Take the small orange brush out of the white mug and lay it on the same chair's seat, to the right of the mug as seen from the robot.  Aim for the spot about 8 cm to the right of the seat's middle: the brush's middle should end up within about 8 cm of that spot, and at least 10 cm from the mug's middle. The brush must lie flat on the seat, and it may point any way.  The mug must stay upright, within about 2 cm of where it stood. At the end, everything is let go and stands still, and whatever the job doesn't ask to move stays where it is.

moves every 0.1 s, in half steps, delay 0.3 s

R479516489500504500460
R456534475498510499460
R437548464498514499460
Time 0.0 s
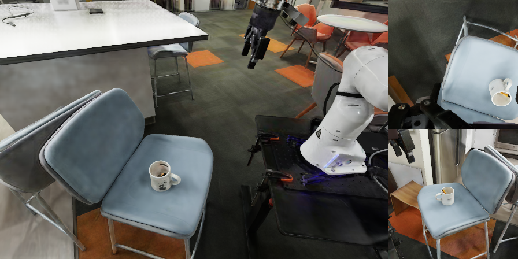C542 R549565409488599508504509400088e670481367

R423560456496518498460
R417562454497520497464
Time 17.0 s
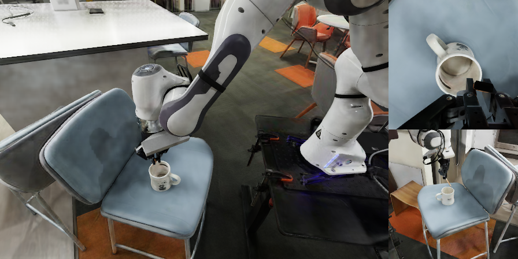C542 R471639358497600498414497449016e566501364

R522486509504500495490
R522486509504500495490
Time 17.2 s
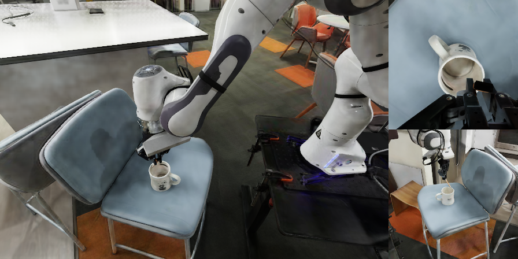C542 R473639358498600498414498449016e566501364

R522486509504500495490
R522486509504498495490
R522486509504498495490
R521486507504498495490
R521488507
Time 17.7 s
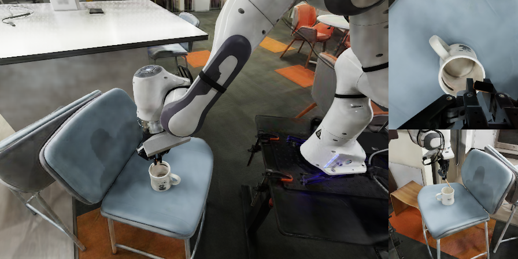C542 R473639358498600498414498450016e566501364

R518488508
R518488508
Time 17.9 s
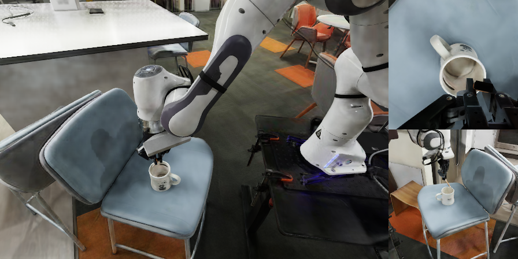C542 R473639359498600499414498449016e566501364

R518488508
R518488508
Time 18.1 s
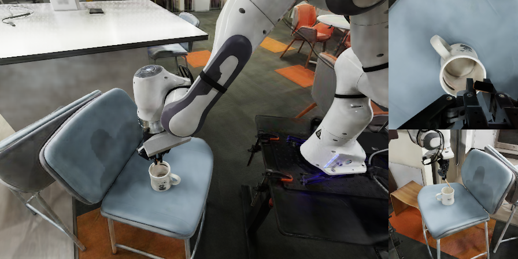C542 R473639358499600499414498449016e567501364

R518488508
R518488508
R518488508
R515488506
R511490505
R507494503
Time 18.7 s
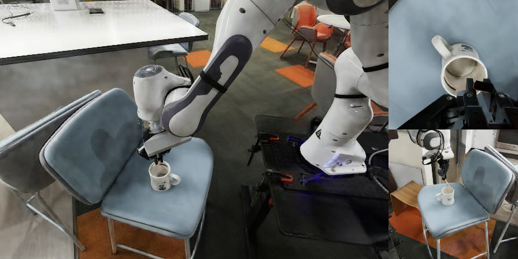C542 R474639359499600499414499449016e567500363

R503498503
hold
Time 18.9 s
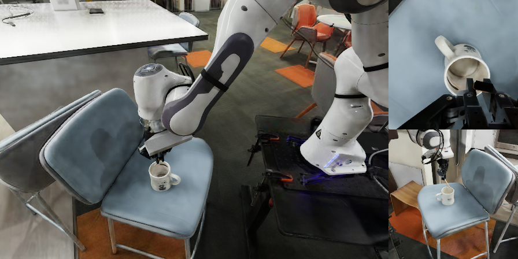C542 R475638359500600500414500449016e567500363

hold
hold
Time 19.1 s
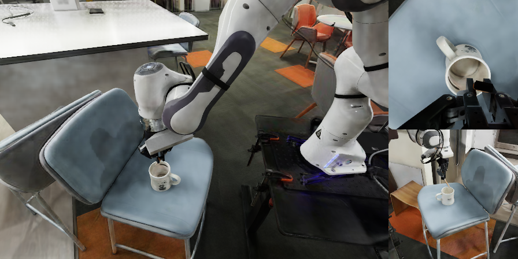C542 R475638359500600500414500449016e568499363

hold
hold
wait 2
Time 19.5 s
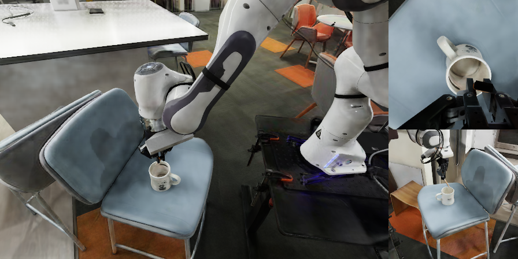C542 R475638359500600500414500449016e568499363

hold
R500502530502486505490
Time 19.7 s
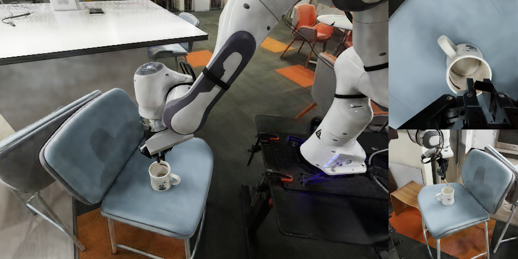C542 R476638359500600500414500449016e568499363

R501500559502472510490
R501500559502472510490
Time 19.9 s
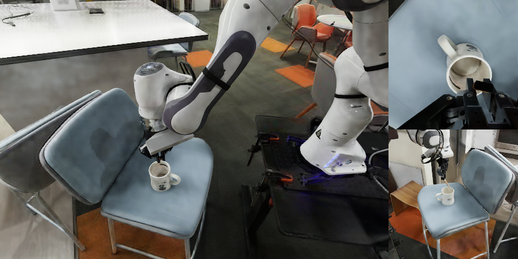C542 R476638360500600500414501449016e568499363

R500500572503464514490
R498500577504456517490
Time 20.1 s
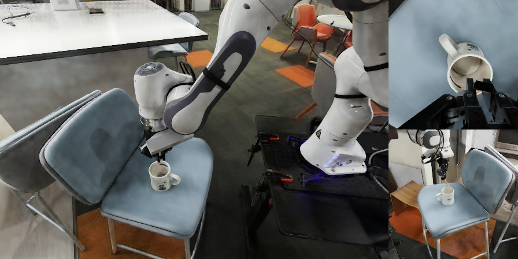C542 R476638361500600501415501447016e568499364

R497504579505448519490
R497508579504444521490
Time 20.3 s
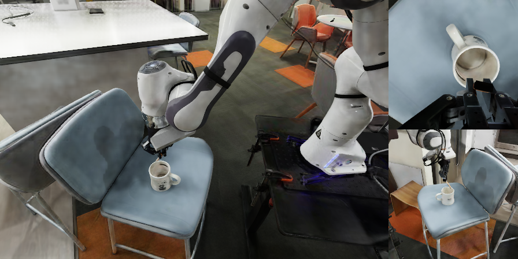C542 R476638366499600503419501441016e568498365

R497512573502442520490
R496516566502440520490
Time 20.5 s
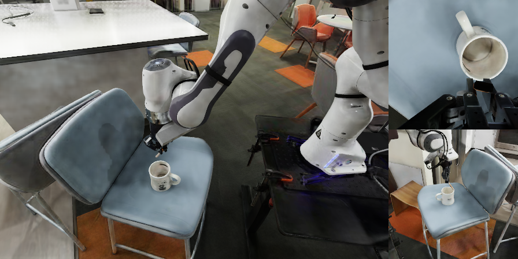C542 R476638372496600504425500434016e569498367

R495520559504440521490
R492526553503440523490
